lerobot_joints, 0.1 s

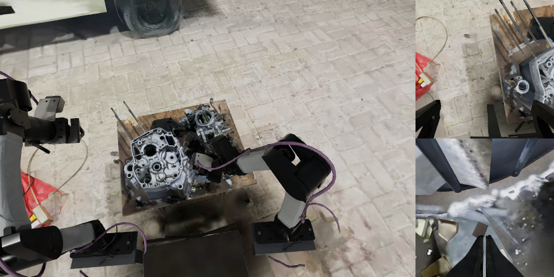R joints 37 102 38 6 -26 -34, 243 -35 16, 13 65 -75, 98 -20 0, 2. L joints 14 74 91 -80 6 11, 271 360 303, 46 1 -89, 2 -100 0, 90. Camera -118 -36 872, 52 -4 -85, -7 -100 0
{"right_j1.pos": 37.0, "right_j2.pos": 101.7, "right_j3.pos": 38.3, "right_j4.pos": 6.2, "right_j5.pos": -26.1, "right_j6.pos": -33.9, "right_grip.pos": 3, "left_j1.pos": 13.6, "left_j2.pos": 74.3, "left_j3.pos": 90.6, "left_j4.pos": -79.6, "left_j5.pos": 5.7, "left_j6.pos": 11.5, "left_grip.pos": 100}

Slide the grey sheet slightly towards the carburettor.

{"right_j1.pos": 36.8, "right_j2.pos": 96.4, "right_j3.pos": 39.3, "right_j4.pos": -0.4, "right_j5.pos": -27.2, "right_j6.pos": -34.2, "right_grip.pos": 2, "left_j1.pos": 13.6, "left_j2.pos": 74.3, "left_j3.pos": 90.6, "left_j4.pos": -79.6, "left_j5.pos": 5.7, "left_j6.pos": 11.5, "left_grip.pos": 100}
